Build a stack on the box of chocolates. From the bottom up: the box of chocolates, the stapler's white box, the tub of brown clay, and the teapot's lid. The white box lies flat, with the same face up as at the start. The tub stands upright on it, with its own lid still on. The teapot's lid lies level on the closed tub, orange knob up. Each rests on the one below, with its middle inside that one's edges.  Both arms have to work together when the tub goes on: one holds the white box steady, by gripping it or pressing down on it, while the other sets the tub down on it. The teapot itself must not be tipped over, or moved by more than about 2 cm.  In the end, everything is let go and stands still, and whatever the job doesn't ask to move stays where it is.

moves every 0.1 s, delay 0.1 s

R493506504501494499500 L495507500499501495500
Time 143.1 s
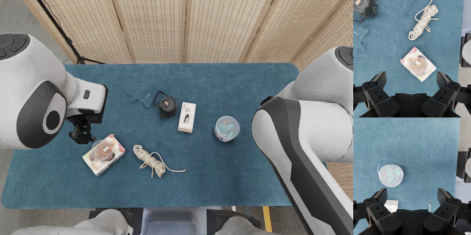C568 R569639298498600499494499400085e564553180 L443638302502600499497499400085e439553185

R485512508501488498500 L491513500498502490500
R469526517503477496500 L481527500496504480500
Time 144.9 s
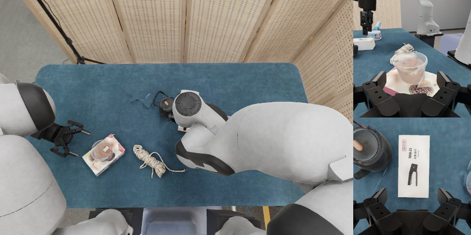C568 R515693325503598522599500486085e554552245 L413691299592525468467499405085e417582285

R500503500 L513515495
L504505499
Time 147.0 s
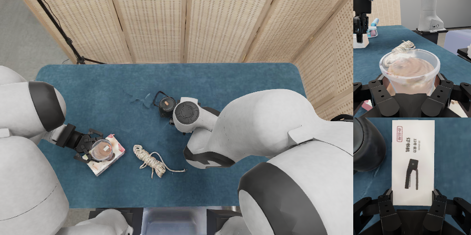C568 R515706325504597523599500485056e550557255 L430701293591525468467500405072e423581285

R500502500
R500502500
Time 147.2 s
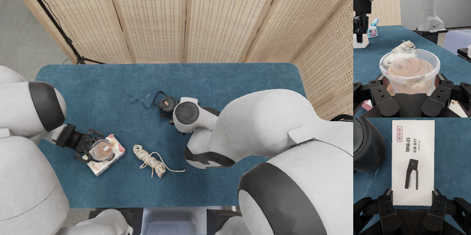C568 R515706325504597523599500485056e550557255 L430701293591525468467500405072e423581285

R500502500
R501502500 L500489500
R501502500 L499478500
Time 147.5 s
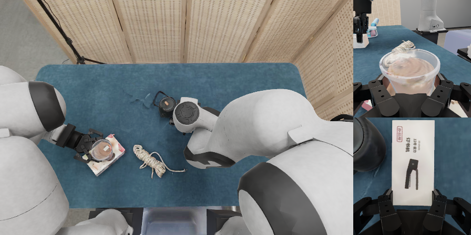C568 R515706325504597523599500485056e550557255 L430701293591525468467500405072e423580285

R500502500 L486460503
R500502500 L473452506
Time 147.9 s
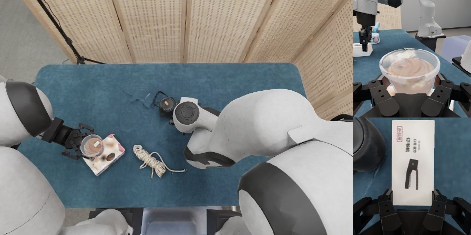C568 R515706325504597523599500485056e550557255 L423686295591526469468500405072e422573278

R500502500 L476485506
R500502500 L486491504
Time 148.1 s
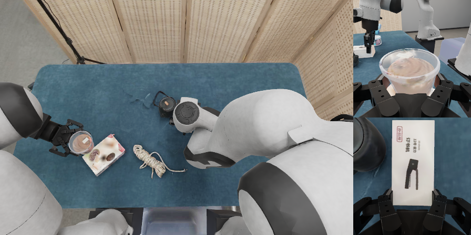C568 R515706325504597523599500485056e550557255 L416681297591526469468500405072e419572277

R501489500 L495496501
R501475500 L498498500
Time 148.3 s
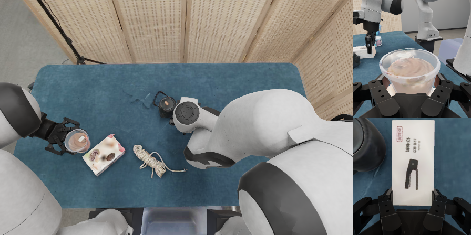C568 R515705325504597523599500485056e551557254 L414679298591526468467500405072e418572277

R501451500
R500437498
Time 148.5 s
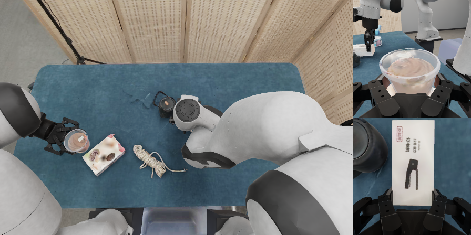C568 R515699326503597523599500485056e553554250 L414679297591525468467500405072e418572277

R490449492499495500490
R481466488499490500490
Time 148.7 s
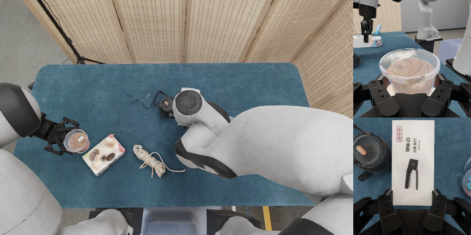C568 R515689326504597524599500485056e555550242 L414679297591525468467500405072e418572277

R460490481499481500490
R447497476500474500490
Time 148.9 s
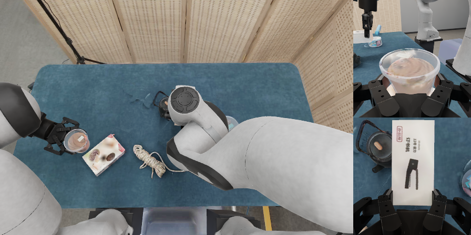C568 R509682322501597523600499496056e555548234 L414679298591525468467500405072e418572277

R436499471500472501490
R438500473499471501490
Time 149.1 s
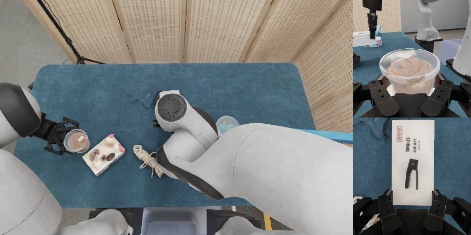C568 R497681316497597523599499517056e554548233 L414679298591525468467500405072e418572277

R440503476500471500490
R439507475500471500490
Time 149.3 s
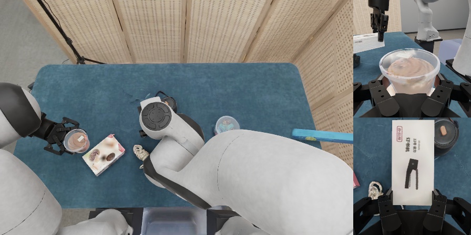C568 R484682310492597522592499538056e551549234 L414679298591525468467500405072e418572277

R439513474500471501490
R440516476499471501490
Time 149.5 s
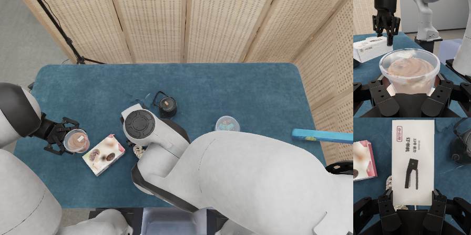C568 R472684304487597519582499558056e547550237 L414679298591525468467500405072e418572277

R441519478500471500490
R441520477500471500490
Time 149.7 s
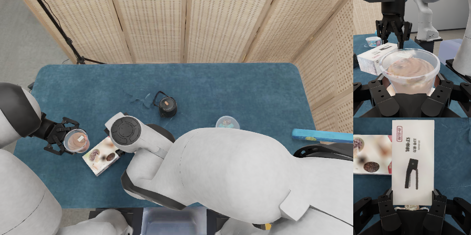C568 R459687298483597516567500574056e543553243 L414679298591525468467500405072e418572277

R449516480500475500490
R458513485500480501490
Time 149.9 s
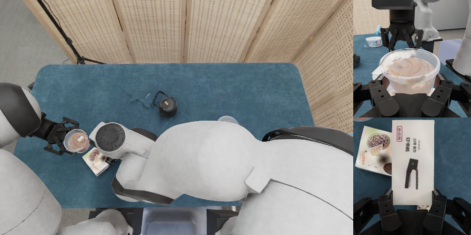C568 R448692293480597512550500587056e538558248 L414679297591525468467500405072e418572277

R474507492500487500490
R482504494500492500490
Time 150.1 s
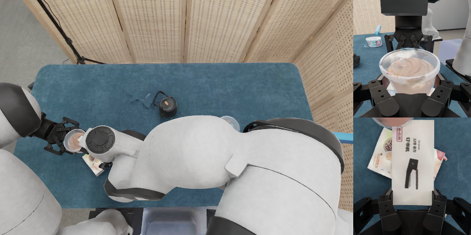C568 R440695290479597509538500592056e535561252 L414679297591525468467500405072e418572277

R493500498500496500490
R497498500
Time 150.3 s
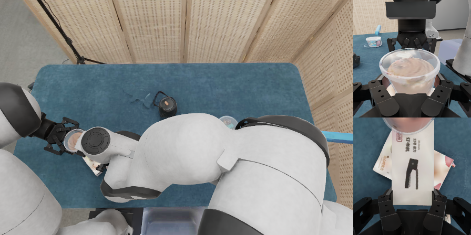C568 R437695289478597508534500594056e533563254 L414679297591525468467500405072e418572277

hold
hold
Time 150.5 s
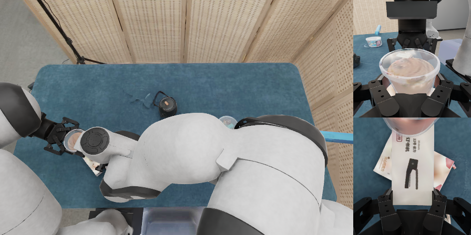C568 R437695289478597508534500594056e533563254 L414679297591525468467500406072e418572277

hold
hold
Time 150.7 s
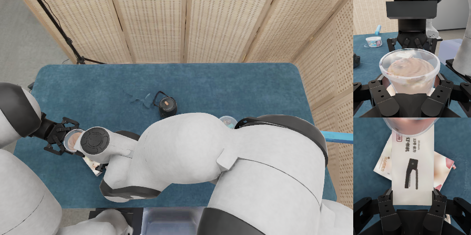C568 R437695289478597507533500594056e533563254 L414679298591525468467500405072e418572277

R500506501 L508506497
R500513501 L516511494
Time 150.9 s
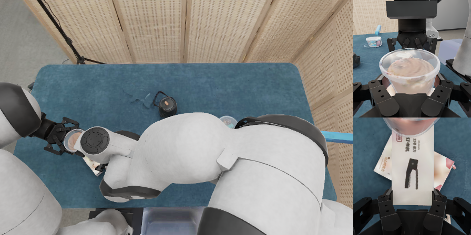C568 R437695289478597507533500594056e533563254 L414679297591525468467500405072e418572277

R500515501 L524518490
R498511501 L526519490
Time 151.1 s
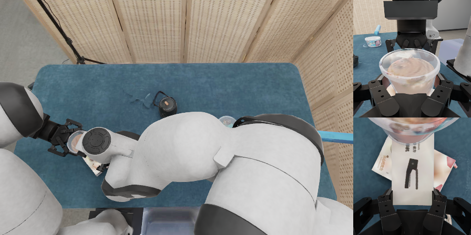C568 R438698289478597507533501594056e532564255 L418682296592525468467499406072e419572277

R498503501 L518517494
R499502500 L510515497
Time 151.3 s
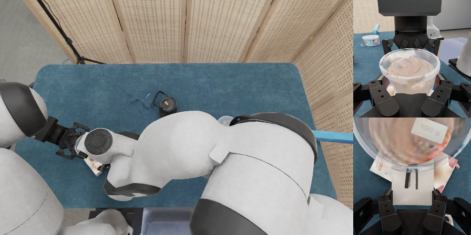C568 R437700289478597507533501594056e531565256 L423686294591525468467499406072e421573278

L503511499
L501509499
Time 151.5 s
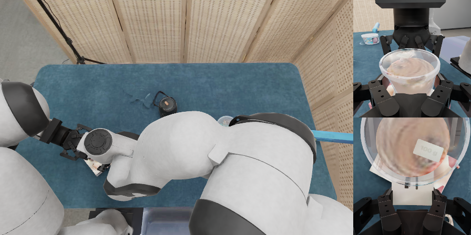C568 R437700289478597507533500594056e531565256 L424688294591525468467500406072e421573279

L500505500
L500504501
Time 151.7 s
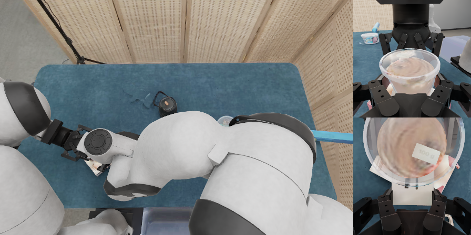C568 R437700289478597507533500594056e531565256 L424689293592525468467500405072e421574279

L500503501
L500503501
L500503501
L500503501
L500503501
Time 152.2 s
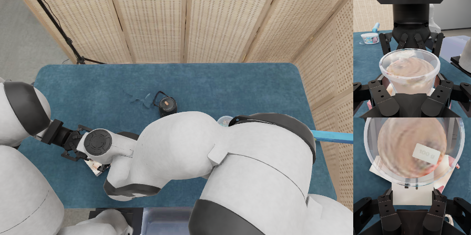C568 R437700289478597508533500594056e531565256 L424689294592525468467500405072e421574280

L500502500
L500502500500500501514
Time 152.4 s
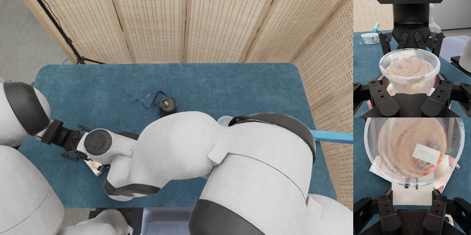C568 R437700289478597508533500594056e531565256 L424689294592525468467500405072e420574280

L500501500500500501513
L488498505500500501513
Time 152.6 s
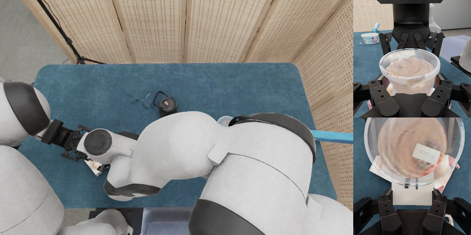C568 R437700289478597508533500594056e531565256 L424690294592525468467500405074e420574280

L477493509500500500508
R500501500500500500529 L457484512500499501500
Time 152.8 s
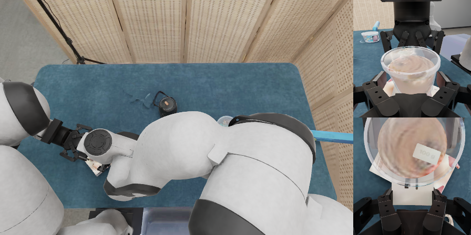C568 R437700289478597508533500594056e531565256 L422689295591526469468500405085e419575280

R500500500500500500529 L446479512499498502500
R500500500500500500529 L450469500500489511500
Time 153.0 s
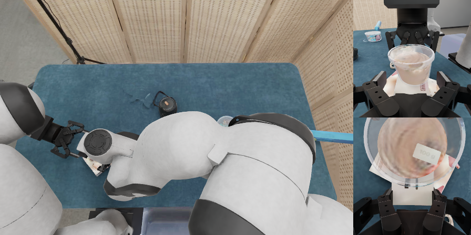C568 R437700289478597508533500594059e531565256 L412686298591527470469500405085e416576279

R500500500500500500522 L460464489501482519500
R509490497500500500514 L470459478503477524500
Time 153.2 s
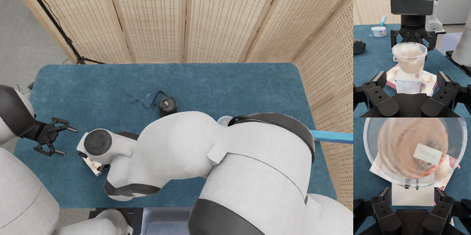C568 R437700289478597507533500594075e531565256 L401681298591536478478497403085e414571273

R517481494500500500506 L471458477503477524500
R532468494 L473467481501481521500
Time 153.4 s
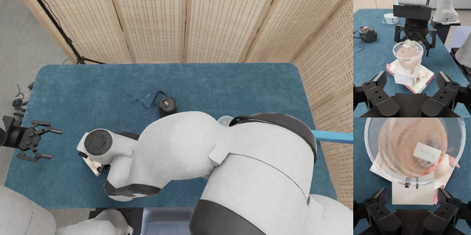C568 R438698288478597508534500594085e533564255 L394672294585552495496497400085e418558258

R540463495500501499500 L478471483501484517500
R542473515498506497490 L487481488500490511500
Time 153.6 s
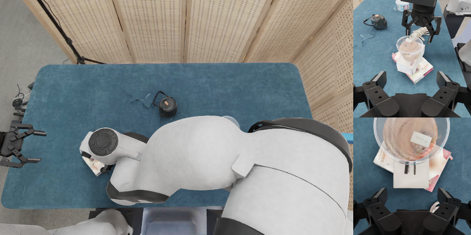C568 R445692288478597508534500594085e538558250 L387665290577564507510498401085e421550241

R539485533497510496490 L492489492500493507500
R536495550496512496482 L499498496499498503500
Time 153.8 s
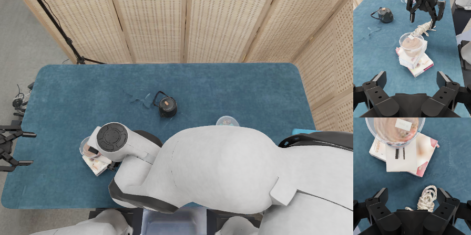C568 R454686292481598508540500592079e544554245 L384661288571569513518500402085e423548229

R538496553496512496489
R538495552496512495480 L503500499
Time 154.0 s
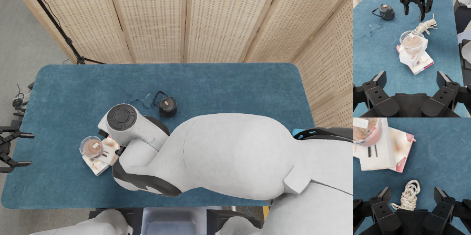C568 R459686300483598508546501589074e546554246 L383660287569571514519500402085e424547227

R536494552496513495489 L502500499
R536495552496513495479
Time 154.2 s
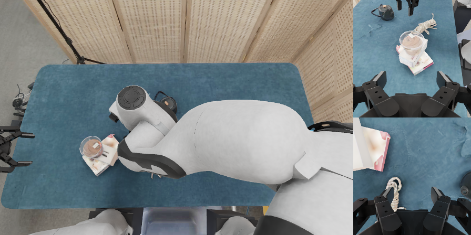C568 R469684314488599506557501582060e549555250 L384661288570571513519500402085e424547227

R537495552496512496488
R537495552497512495479
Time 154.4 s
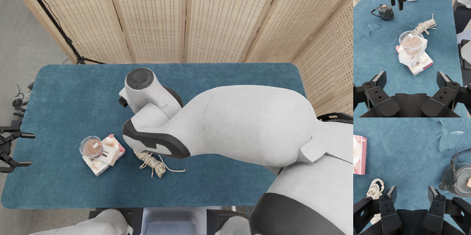C568 R477683326492600505564502576050e550556253 L384661287570571513519499402085e424547227

R536494553497513495487
R529502544497511496483
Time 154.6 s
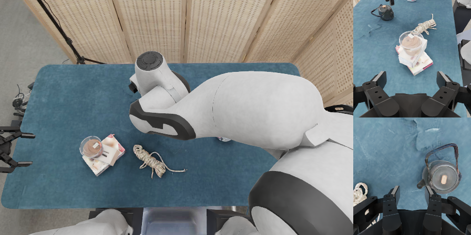C568 R485682337496600503572501570040e552558257 L384661287570571513519500402085e424547226

R523510536497508497489
R512516517498504498493
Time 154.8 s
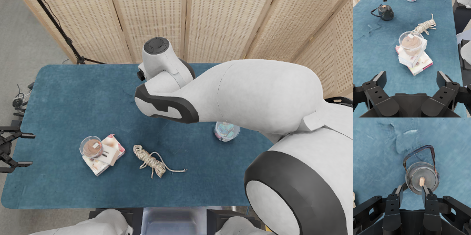C568 R491683346498600502577500564030e552561262 L384661287570571513519499402085e424547226

R503515505
R498507498
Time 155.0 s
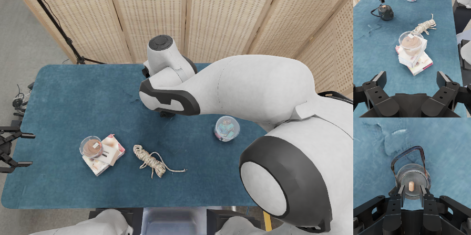C568 R493687349500600500578500562026e552564266 L384661287570571513519499402085e424547226

hold
hold
